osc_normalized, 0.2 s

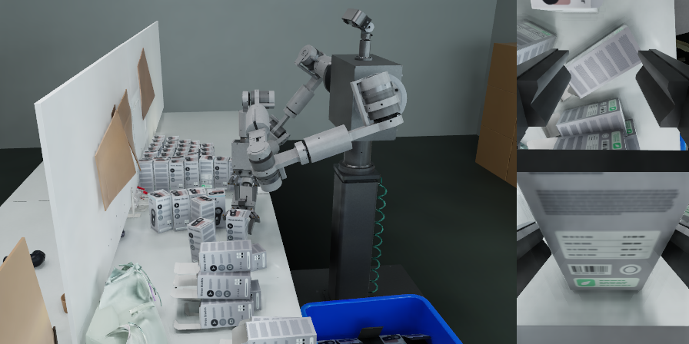R 409 61 63, 21 82 -54, 97 -25 0, 73. L 388 170 253, 0 0 -100, -97 25 0, 48. Camera 502 1778 935, -9 -94 -34, -100 10 0

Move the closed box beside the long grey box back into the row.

[-0.010, -0.034, 0.006, 0.000, 0.000, 0.000, -1.00, 0.004, 0.031, 0.021, 0.000, 0.000, 0.000, -0.51]
